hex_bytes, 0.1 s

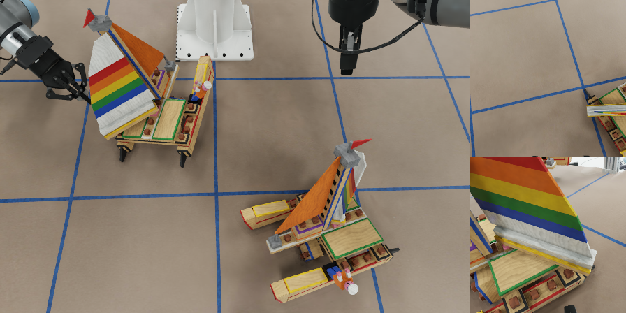R -360 699 469, 66 63 -41, -62 14 -77, 1. L 242 450 412, 29 95 -5, -20 1 -98, 46. Camera 816, 4 91 41, 100 -5 0

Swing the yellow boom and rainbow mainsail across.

800800800800800800FFF80C7FF800800800800785
